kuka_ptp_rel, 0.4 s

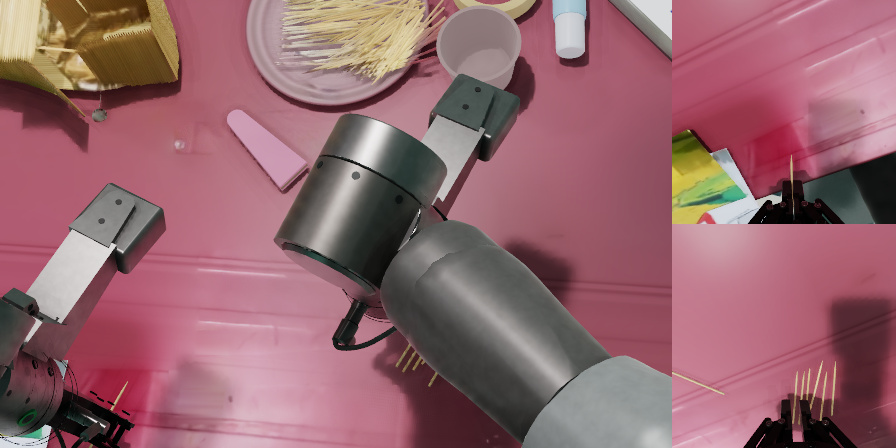R joints 26 20 -59 -72 116 20 -72, 342 -112 23, -1 0 -100, -46 -89 0, 8. L joints -26 32 74 -93 -104 51 63, 259 121 35, 0 0 -100, -42 -91 0, 1. Camera 148 -203 862, 30 17 -94, 6 -98 -17

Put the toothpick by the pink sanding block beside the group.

R: PTP_REL {A1 9.57, A2 -4.11, A3 -10.39, A4 7.97, A5 -4.13, A6 19.82, A7 9.32}
R: GRIP(8.0)
L: GRIP(0.0)
